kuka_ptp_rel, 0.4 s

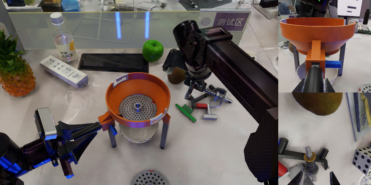R joints 15 141 135 -60 24 -47, 561 -222 91, 43 -31 -85, 72 -44 53, 29. L joints -12 114 31 87 50 -1, 362 85 126, 46 -88 4, -89 -47 -1, 20. Camera 71 -26 604, 65 -1 -76, -1 -100 0

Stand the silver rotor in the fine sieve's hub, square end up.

R: PTP_REL {A1 -0.52, A2 0.59, A3 -1.76, A4 2.47, A5 -0.21, A6 -0.65}
R: GRIP(34.8)
L: GRIP(0.0)
